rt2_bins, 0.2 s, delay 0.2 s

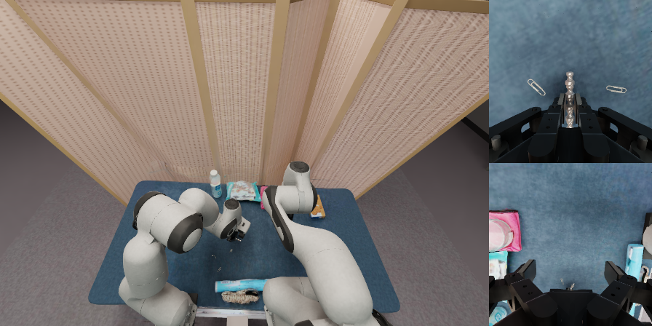R 336 -253 324, 1 -1 -100, -100 -1 -1, 85. L 334 -12 28, -8 -2 -100, -89 45 6, 11. Camera -119 -44 1171, 67 -2 -74, -1 -100 2

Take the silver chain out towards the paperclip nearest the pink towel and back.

0 128 128 128 128 128 128 0 128 128 128 128 128 128 255
